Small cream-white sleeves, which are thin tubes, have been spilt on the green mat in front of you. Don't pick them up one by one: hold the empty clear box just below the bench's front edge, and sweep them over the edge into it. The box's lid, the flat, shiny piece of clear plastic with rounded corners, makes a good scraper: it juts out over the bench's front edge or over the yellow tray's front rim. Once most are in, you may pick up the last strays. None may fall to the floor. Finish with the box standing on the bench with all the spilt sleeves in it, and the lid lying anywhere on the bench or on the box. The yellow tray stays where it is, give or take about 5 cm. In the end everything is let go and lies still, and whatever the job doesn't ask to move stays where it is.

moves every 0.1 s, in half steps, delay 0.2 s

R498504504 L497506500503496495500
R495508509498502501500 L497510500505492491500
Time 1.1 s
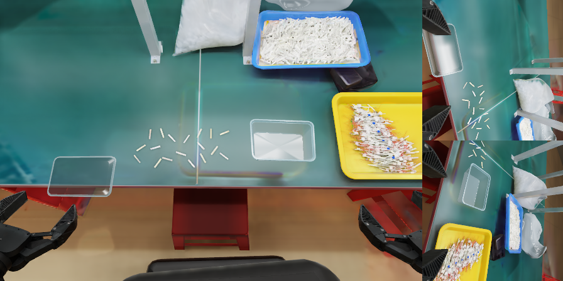C570 R582661278479560577597503525108e574615146 L416662278521561577597498475108e428621149

R488520520495506504491e543508519 L495528497511482478491e535484482
R481526531494508505491e558518530 L490538498519474469491e546482481
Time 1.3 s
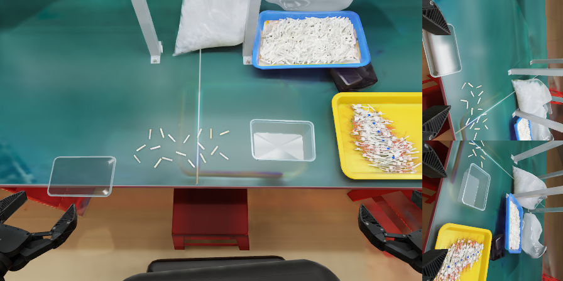C570 R582662278479560577597503524108e574615147 L416662278521559578597496477108e430621149

R473542540489506506482 L484558487518468462483
R466546550488510507486 L486558488522464457487
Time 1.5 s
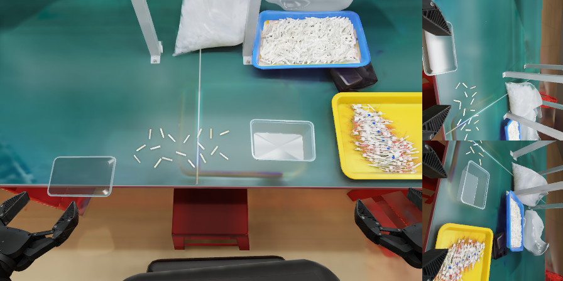C570 R582664281481561577598505520105e578617149 L415664279520552583598490483105e434620148

R464544560489512509480 L486560488522464457483e502490493
R462542564490512510486e517580594 L488564489522466457489e500504503
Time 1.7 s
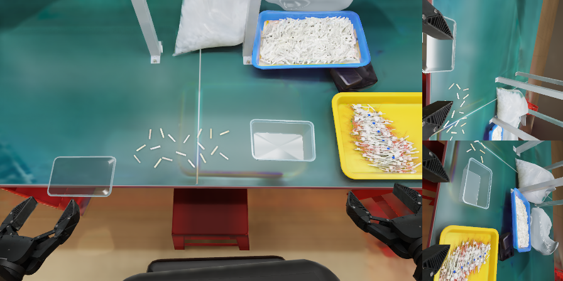C570 R580669284483565574598507516095e582622154 L413669278516542589597477494095e438619146

R463544566490512510479e513570595 L491564489522466457484
R465548562489510509485 L489562493523466456489
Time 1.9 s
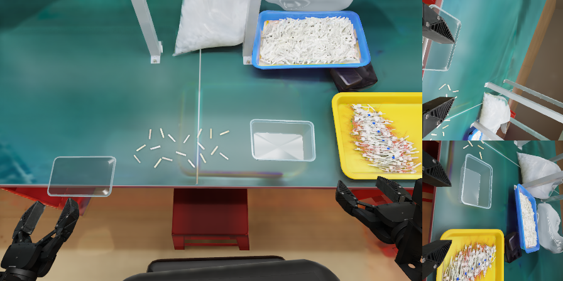C570 R576674289485568572599511511084e583631163 L411674278509531594592462504086e438619146

R464542557489510509481 L489556496525466457484e506538526
R467538555490510510488 L489558496523466458489e499540531
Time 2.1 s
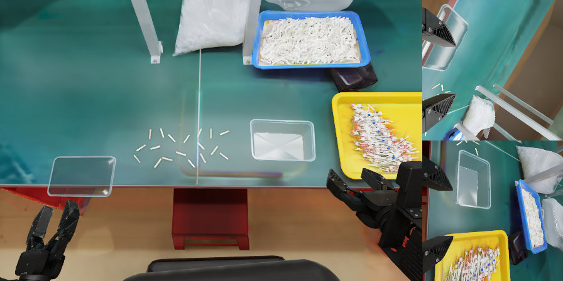C570 R573680295486571569599514505073e583638172 L409679276502522597585448511078e440621147

R471530549493510508486e492530563 L493558498523466458484
R474528541493508508490e505516550 L493556501525466457489
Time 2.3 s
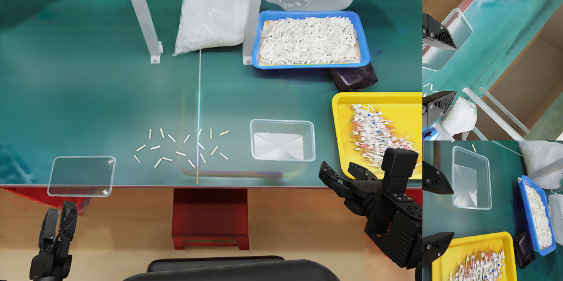C570 R571685300487573567599517501063e580644181 L407685276491514599574434516069e441625150

R483526529494504505490 L495554504525466457488e505550547
R486520524495504504494 L497554505526466459492e500550551
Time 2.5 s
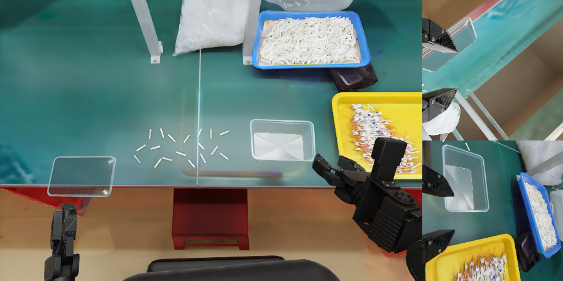C570 R568688304487575565598520496055e579647187 L406690275480507598560422518061e442630154

R487512516497504503495 L504554512526468459492
R490508510e526494510 L505554516524468460495
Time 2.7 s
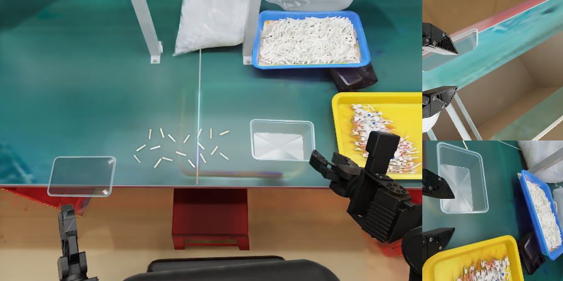C570 R567690307487576564598521494050e578649190 L404695274468502595545412517054e443634158

R497504505e544486500 L505546516524468463500
R503508497 L507542515521472465500
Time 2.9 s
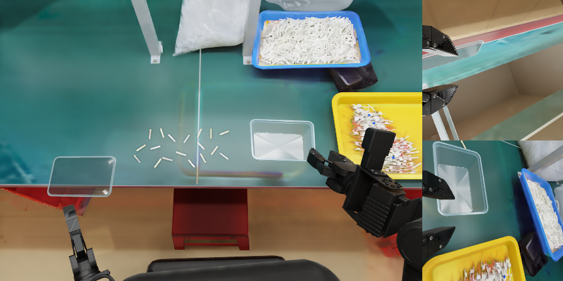C570 R565691309488576564597522493047e578649192 L403701275457499590529405514050e444639164

R499506496 L507532515517478473500
R497502497e524490498 L504524512514484479500
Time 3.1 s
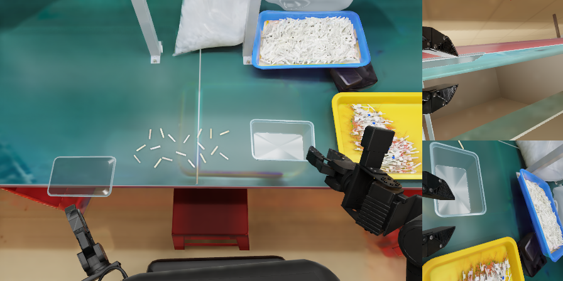C570 R565691309488576564597522493046e582648192 L403706275446499584515401508048e445643169

Re529488497 L503516510509490485500
R502506496 L503510507507494492500
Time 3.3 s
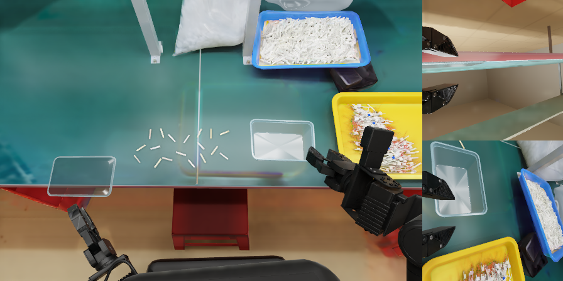C570 R565691309488576564597522493046e583647192 L403709276440499580506400503048e445645173

L503504503e483506511
Le484504505
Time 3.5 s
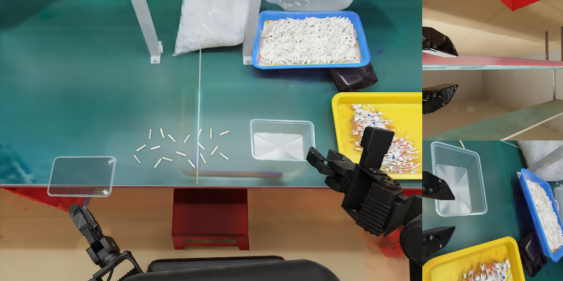C570 R565691309488576563597521493046e585646192 L403711277437500578501400501048e445646175

L502498506
L503498503
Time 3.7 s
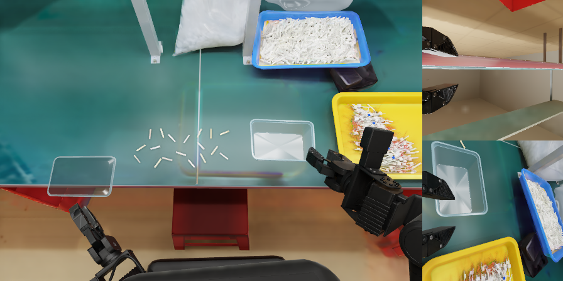C570 R565692309488576563597522493046e585646192 L403711277436500577500400500048e444647176

hold
hold
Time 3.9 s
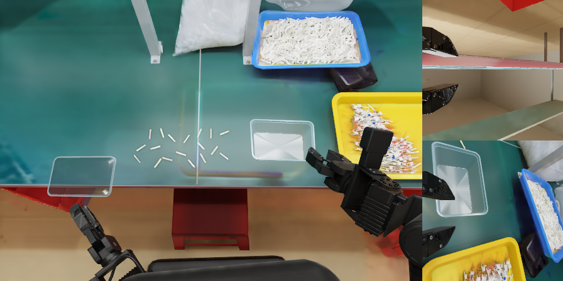C570 R565692309488576563597522493046e585646192 L404711277436500577500400500048e444647176

hold
hold
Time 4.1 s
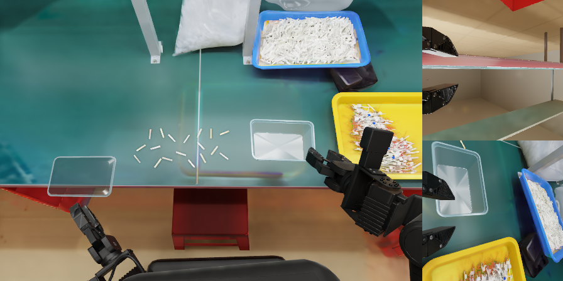C570 R565692309488576563597522493046e586646192 L404711277436500577500400500048e444647176

R499508506 L498500510500500500493
R498516514 L495502519500500500493
R498520520500500500492 L494502525500500500486
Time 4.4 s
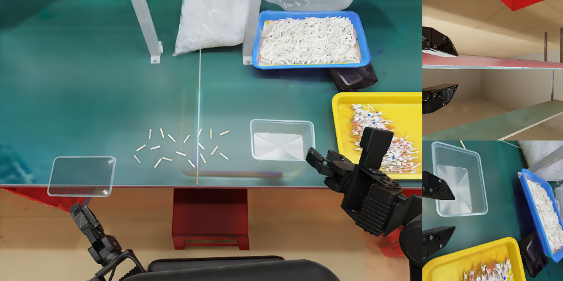C570 R565692309488576563597522493046e586646192 L404711277436500577500400500048e444647176

R496520521500500500492 L496502524500500500489e468510524
R498520520500500500494 L496502524500500500493e460510524
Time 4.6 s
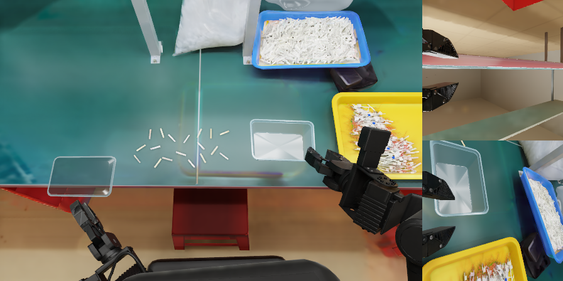C570 R565695311488577563597522493045e586646193 L403711280436500577500400499040e442648178

R496520521e511498517 L499498531
R498512514e512496511 L501500520
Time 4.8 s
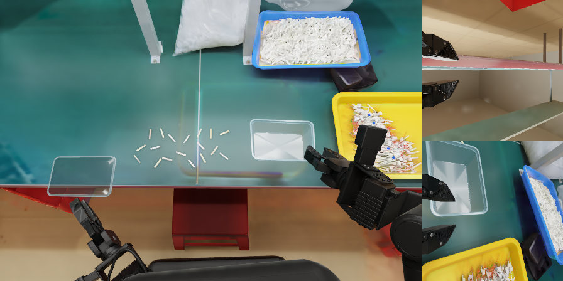C570 R565696312488577563597522492040e586647194 L402712281436500577500400500034e440649179

R497512513500498500494 L497502513498500501493
R498516517500498500494 L497504513497500500493e469504519
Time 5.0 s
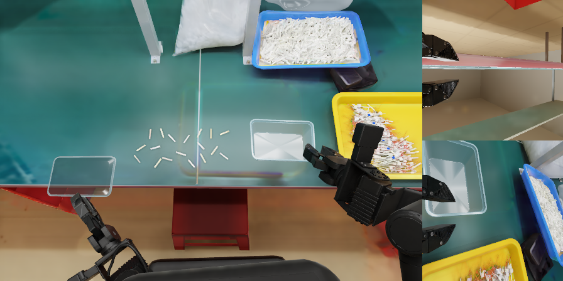C570 R565698314488577563597522492039e587647195 L403711284436499577500400499033e438649181

R499520521500500500495 L497502518500502500495e462504523
R498520522 L500496526
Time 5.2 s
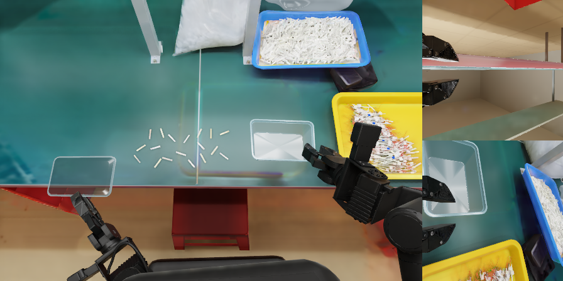C570 R564700315487577563597522493036e587647196 L402712285436500577500400500030e437650183

R496520521 L501500517
R496520521 L499502511
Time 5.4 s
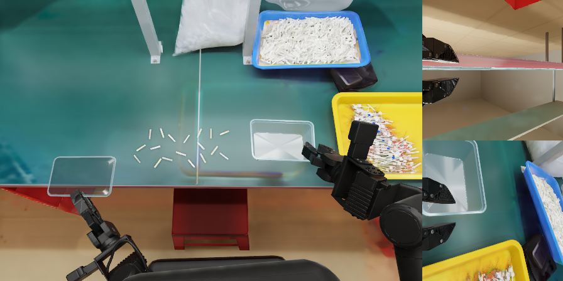C570 R565702317488577563597522493034e587647198 L402712287437500577500400500027e434650185

R497518518 L498504507e480502516
R497512515502500499495 L498502504e476500514
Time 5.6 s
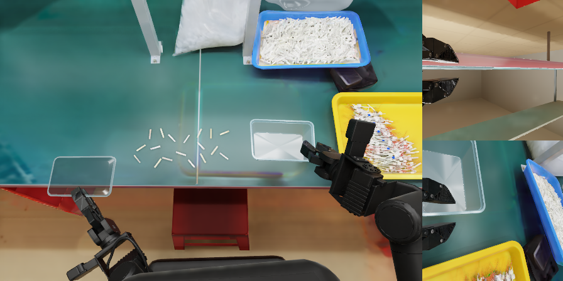C570 R564705318488577563597522493033e587647200 L402712288437500578500400500027e433651186

R499508511502500499495 L502498506
R498502507501498502469 L503500503500500500473
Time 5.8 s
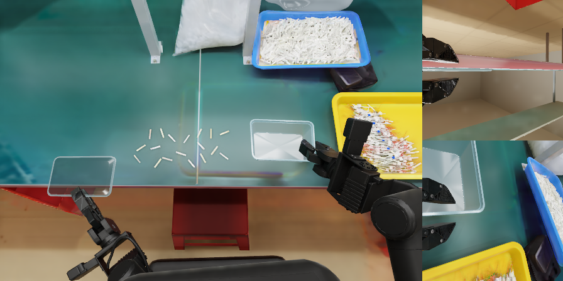C570 R564707320488577563597521492032e587648201 L401712289437500577500400500027e431651187

R499498506501498502471 L500500500500500500473
R501498504500500500481 L500500500500500500482
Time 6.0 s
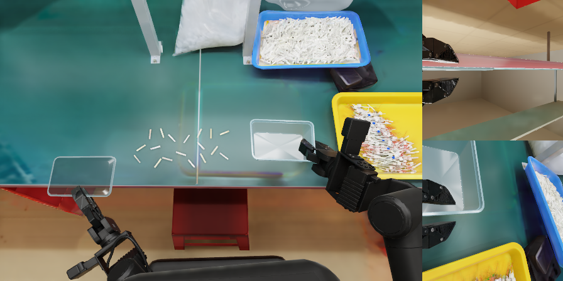C570 R564707320488577563597522493025e587648201 L402712289437500578500400500023e431651188

R503498503
hold
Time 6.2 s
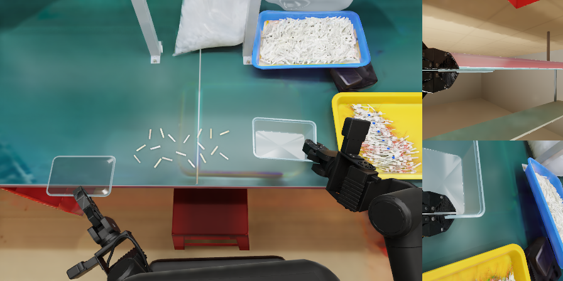C570 R564707321487577563597522494004e587648202 L402712289437500578500400500005e431651188

hold
R501488502 L500496500
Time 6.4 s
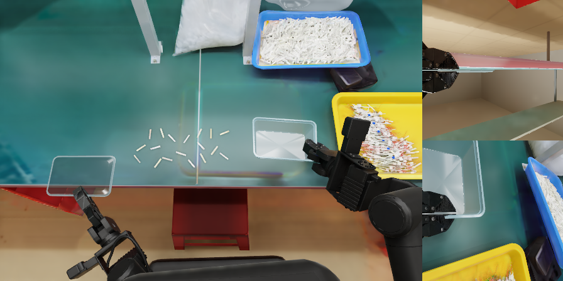C570 R564707321487577563597522493004e587648202 L402712289437500578500400500005e431651188

R500480500 L500490500
R499456498 L500472500
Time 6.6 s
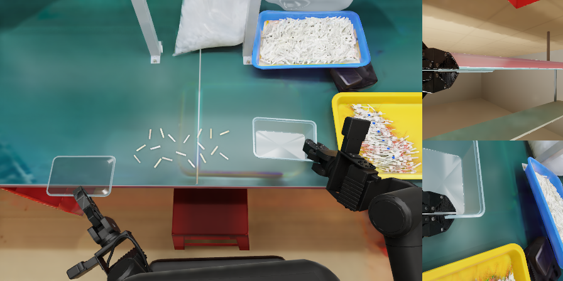C570 R564707321487577562597522493004e587648202 L402712289437500578500400500005e431651188

R499440496 L499460498e470490488
R501456502 L502468499e471490493
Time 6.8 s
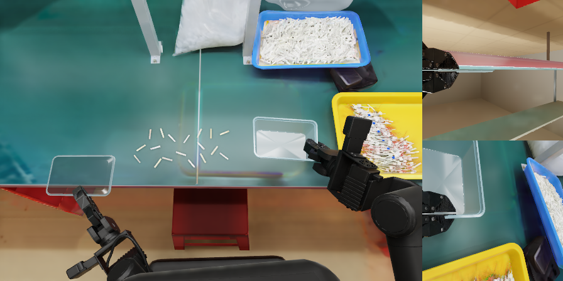C570 R564705320487577562597522493005e587648202 L402710289437500577500400500005e430650187

R502482506 L503482500
L503490500
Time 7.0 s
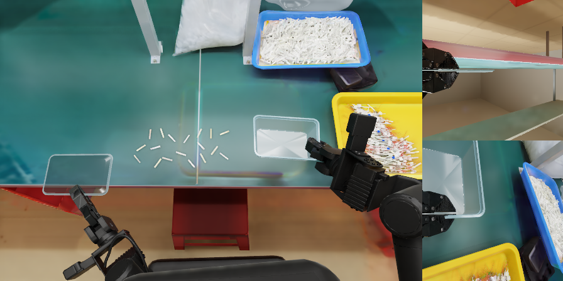C570 R564700320487577562597522493005e587648202 L401707289437500577500400500005e427649186

L499492498
L500490500
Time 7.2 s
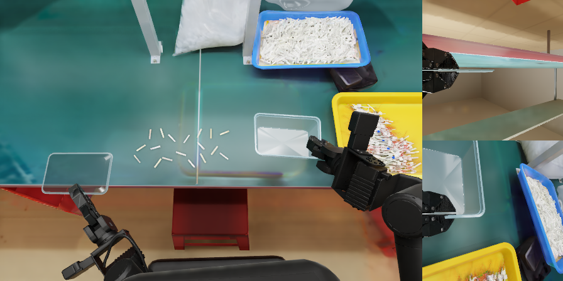C570 R564699320487577563597522493005e587648202 L402705289437500578500400500005e426649186

L500488497
L502488499
